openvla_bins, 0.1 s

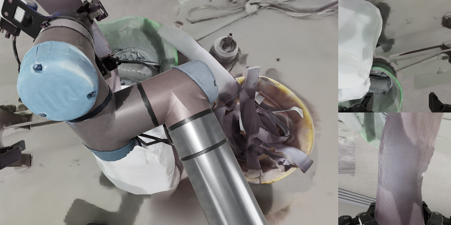R -208 -212 445, -30 -61 73, -87 48 4, 70. L -409 77 513, 2 -23 97, -100 -5 1, 88. Camera 1120, -3 -24 -97

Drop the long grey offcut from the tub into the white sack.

131 138 140 128 128 128 88 128 128 128 128 128 128 255
